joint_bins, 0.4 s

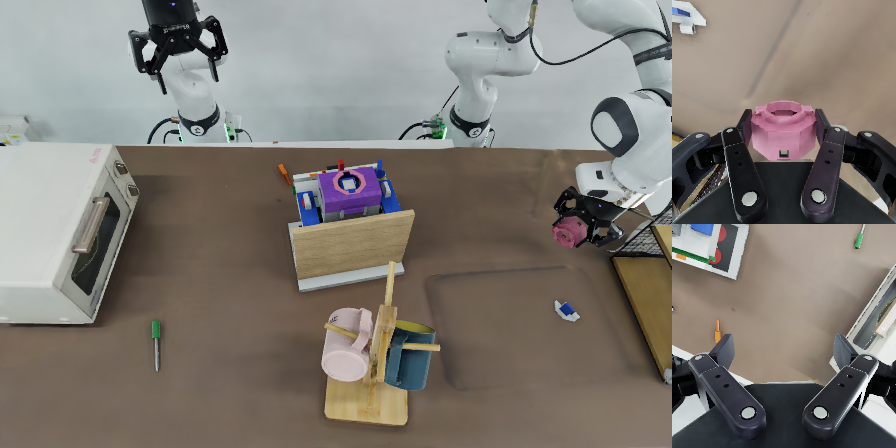R joints 10 -31 7 -116 2 96 -11, 397 -273 414, 18 3 -98, 49 -87 6, 88. L joints -13 1 19 -125 -6 122 69, 499 521 105, -9 -8 -99, -80 -58 12, 62. Camera 1031 -35 884, -58 3 -81, 1 100 2

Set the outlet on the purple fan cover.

147 135 137 153 132 138 92 255 128 141 118 179 100 45 77 61
